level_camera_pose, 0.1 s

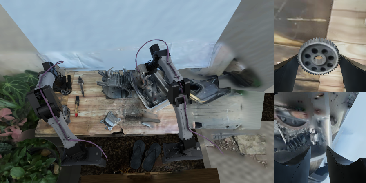R 80 832 650, -46 88 13, -42 -35 84, 27. L -510 886 530, -4 94 35, 99 -1 14, 72. Camera 925, 0 86 51, 100 0 0
R520708412454588513458465584027 L372721383496594535599499514072

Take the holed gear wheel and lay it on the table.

R521714413455589510455468584027 L373726382497595532599500511057
